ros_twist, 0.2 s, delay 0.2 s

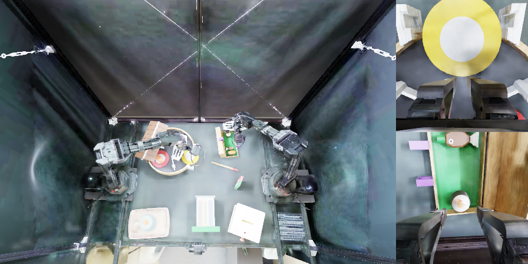R 319 -194 69, -1 15 -99, -9 98 16, 39. L 168 110 105, 0 -1 -100, -96 28 -1, 13. Camera -221 -1 1245, 42 1 -91, 1 -100 0

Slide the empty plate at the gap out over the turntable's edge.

right_twist: {linear: {x: -0.064, y: 0.004, z: 0.057}, angular: {x: 0.12, y: -0.19, z: -0.08}}
right_gripper: {position: 0.037}
left_twist: {linear: {x: -0.005, y: 0.005, z: 0.035}, angular: {x: 0.00, y: 0.00, z: 0.00}}
left_gripper: {position: 0.012}
